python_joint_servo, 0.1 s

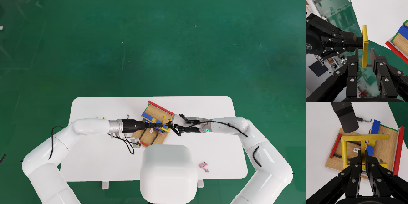R joints -55 47 76 65 -42 -55 11, 522 -73 301, 27 65 -71, 96 -19 19, 6. L joints 63 -47 -79 -73 -148 -43 -81, 506 -24 330, 27 -81 -52, 27 58 -77, 21. Camera 75 8 1393, 47 1 -88, 4 -100 1
right.servo_j([-0.967, 0.817, 1.331, 1.128, -0.727, -0.953, 0.184])
right.gripper.move(0.006)
left.servo_j([1.094, -0.818, -1.374, -1.268, -2.589, -0.752, -1.408])
left.gripper.move(0.021)

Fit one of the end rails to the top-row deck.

right.gripper.move(0.000)
left.servo_j([1.106, -0.837, -1.371, -1.265, -2.586, -0.732, -1.410])
left.gripper.move(0.022)
